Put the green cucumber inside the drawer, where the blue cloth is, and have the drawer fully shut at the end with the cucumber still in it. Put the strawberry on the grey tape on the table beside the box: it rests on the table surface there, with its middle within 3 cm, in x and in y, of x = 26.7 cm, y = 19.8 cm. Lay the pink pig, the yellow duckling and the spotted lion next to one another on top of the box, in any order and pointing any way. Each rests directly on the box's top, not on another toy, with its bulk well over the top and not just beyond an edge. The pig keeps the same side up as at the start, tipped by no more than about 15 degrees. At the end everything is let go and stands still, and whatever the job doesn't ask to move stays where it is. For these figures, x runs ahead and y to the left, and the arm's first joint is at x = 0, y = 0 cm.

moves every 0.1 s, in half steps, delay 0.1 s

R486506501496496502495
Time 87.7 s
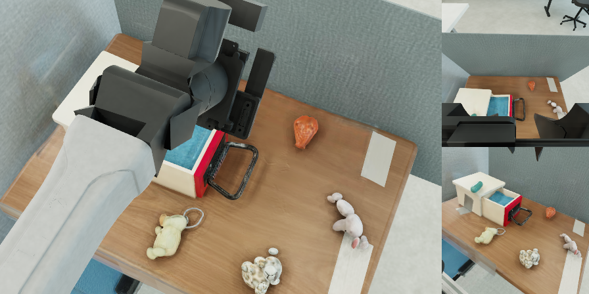C561 R503650348531568567591500458074

R474514503489492505495
R445530504479486508490
R419546506467480513490
R395568501454476515490
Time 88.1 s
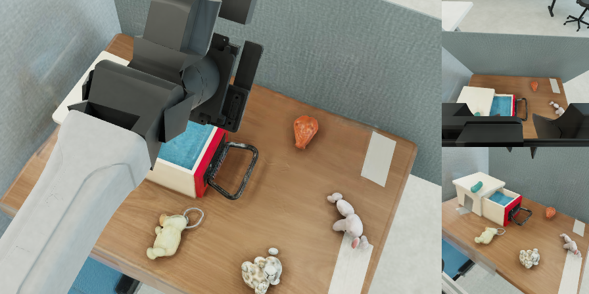C561 R498650350527569567593500463059

R386580494446474517500
R391580487444476514500
R399574484445480510500
R422560480453486507500
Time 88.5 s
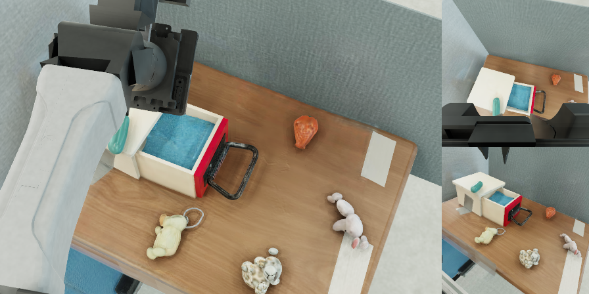C561 R480659354510584554598500480056

R436550479459488504500
R458538478468494503500
R470530481472496501500
R480522484478498500500
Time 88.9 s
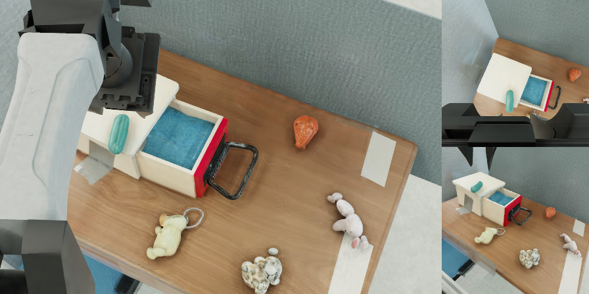C561 R469665354504591540599501489056

R486518484482500500500
R492516483486500499500
R498514484488502499500
R499514486488502499500
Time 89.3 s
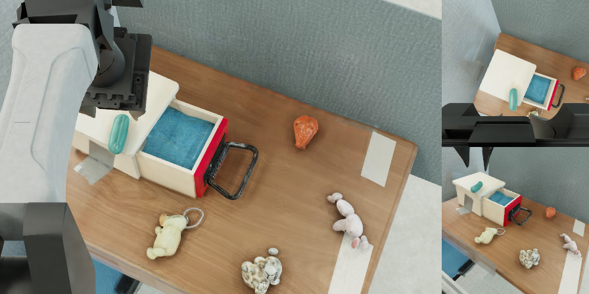C561 R467666354503593537600501490056

R499514488490502499500
R499514488490502499500
R499512490492502499500
R499508492494502499500
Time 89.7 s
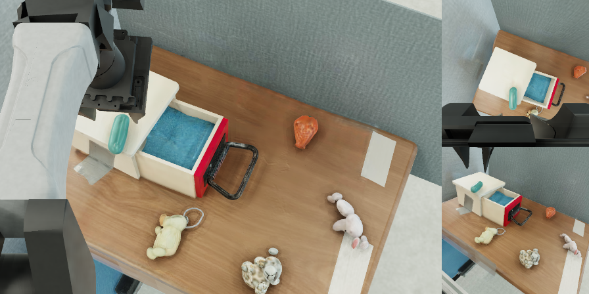C561 R467667353503594534599500490056

R500504496
hold
hold
hold
